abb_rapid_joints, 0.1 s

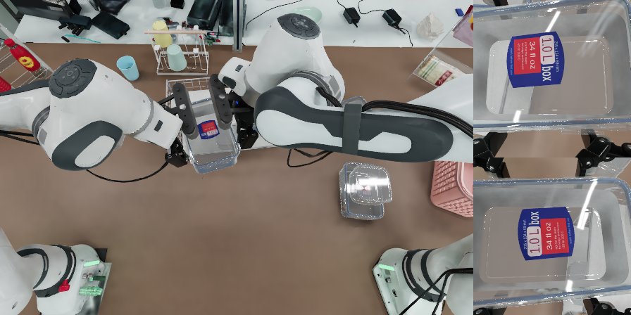R joints 45 6 9 -112 15 132 -61, 347 20 298, -1 33 -94, 95 29 9, 88. L joints -45 -23 -5 -146 -6 142 28, 310 147 296, 17 -27 -95, -95 -29 -9, 88. Camera 1 4 909, 40 1 -91, 1 -100 0
T_ROB_R: MoveAbsJ [45.3,5.8,8.6,-111.5,14.5,131.7,-61.4], vmax, fine, tool0;
T_ROB_R: g_MoveTo 88.0;
T_ROB_L: MoveAbsJ [-45.4,-23.0,-5.3,-145.9,-6.4,141.6,28.3], vmax, fine, tool0;
T_ROB_L: g_MoveTo 88.0;

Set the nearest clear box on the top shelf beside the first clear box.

T_ROB_R: MoveAbsJ [44.7,14.1,7.4,-99.0,11.8,128.3,-56.3], vmax, fine, tool0;
T_ROB_L: MoveAbsJ [-45.6,-16.1,2.7,-137.3,-9.3,139.4,43.2], vmax, fine, tool0;
T_ROB_L: g_MoveTo 87.8;
